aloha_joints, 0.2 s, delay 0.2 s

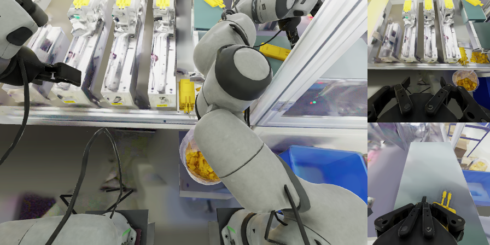R joints -141 -77 94 -81 46 112 57, 695 -503 224, -5 -60 -80, -100 5 3, 0. L joints 4 -63 5 -162 3 126 8, 349 290 381, 46 1 -89, -3 -100 -3, 88. Camera 49 0 719, 48 -3 -88, -2 -100 2
[0.069, -1.097, 0.091, -2.820, 0.046, 2.200, 0.135, 1.00, -2.456, -1.346, 1.635, -1.407, 0.795, 1.947, 0.997, 0.00]

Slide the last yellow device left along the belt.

[0.069, -1.097, 0.091, -2.820, 0.046, 2.200, 0.135, 1.00, -2.288, -1.347, 1.596, -1.648, 0.811, 1.979, 1.020, 0.00]
